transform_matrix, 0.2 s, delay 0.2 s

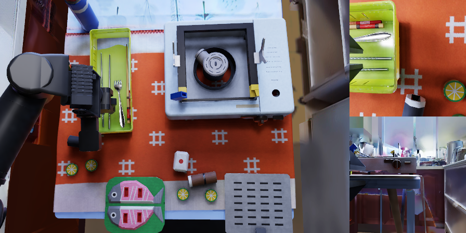R 70 -199 3, 100 -2 0, 0 0 -100, 15. L 402 221 43, 1 0 -100, -5 100 0, 15. Camera 230 11 843, 19 2 -98, 1 -100 -2
right matrix: -0.017 -0.003 1.000 0.070 -1.000 -0.001 -0.017 -0.199 0.001 -1.000 -0.003 0.003; gripper: 0.015
left matrix: -0.999 -0.051 0.012 0.402 -0.051 0.999 -0.001 0.221 -0.012 -0.002 -1.000 0.043; gripper: 0.015

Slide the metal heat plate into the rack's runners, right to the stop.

right matrix: -0.001 -0.002 1.000 0.073 -1.000 -0.001 -0.001 -0.198 0.001 -1.000 -0.002 0.004; gripper: 0.000
left matrix: -0.999 -0.051 0.012 0.402 -0.051 0.999 0.001 0.221 -0.012 0.000 -1.000 0.043
